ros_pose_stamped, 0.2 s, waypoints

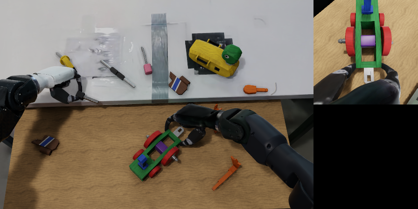R 455 -59 -33, -36 35 -87, 69 72 0, 52, tips 0 96 172, 1 165 187, -13 98 116, -31 103 119, -51 105 116. L 554 225 24, -15 -59 -79, 97 -23 -1, 17, tips 37 94 173, 37 132 182, 37 94 119, 53 96 115, 70 102 111. Camera 126 -17 905, 42 2 -91, 4 -100 0
right_pose: {position: {x: 0.4553, y: -0.0587, z: -0.0326}, orientation: {x: -0.359, y: -0.897, z: -0.099, w: 0.240}}
right_gripper: {position: 0.0523}
right_thumb: {thumb_x: 0.0001, thumb_y: 0.0965, thumb_z: 0.1716}
right_index: {index_x: 0.0012, index_y: 0.1649, index_z: 0.1871}
right_middle: {middle_x: -0.0131, middle_y: 0.0979, middle_z: 0.1164}
right_ring: {ring_x: -0.0308, ring_y: 0.1028, ring_z: 0.1190}
right_little: {little_x: -0.0514, little_y: 0.1045, little_z: 0.1155}
left_pose: {position: {x: 0.5543, y: 0.2251, z: 0.0239}, orientation: {x: 0.741, y: 0.589, z: -0.257, w: 0.196}}
left_gripper: {position: 0.0170}
left_thumb: {thumb_x: 0.0366, thumb_y: 0.0944, thumb_z: 0.1726}
left_index: {index_x: 0.0373, index_y: 0.1317, index_z: 0.1825}
left_middle: {middle_x: 0.0372, middle_y: 0.0940, middle_z: 0.1188}
left_ring: {ring_x: 0.0533, ring_y: 0.0962, ring_z: 0.1149}
left_little: {little_x: 0.0704, little_y: 0.1022, little_z: 0.1115}

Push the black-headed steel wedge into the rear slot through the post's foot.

right_pose: {position: {x: 0.4552, y: -0.0586, z: -0.0324}, orientation: {x: -0.359, y: -0.896, z: -0.099, w: 0.241}}
right_gripper: {position: 0.0016}
right_thumb: {thumb_x: 0.0001, thumb_y: 0.0963, thumb_z: 0.1716}
right_index: {index_x: 0.0012, index_y: 0.1643, index_z: 0.1872}
left_pose: {position: {x: 0.5416, y: 0.2363, z: 0.0468}, orientation: {x: 0.714, y: 0.593, z: -0.290, w: 0.233}}
left_gripper: {position: 0.0000}
left_little: {little_x: 0.0704, little_y: 0.1022, little_z: 0.1114}
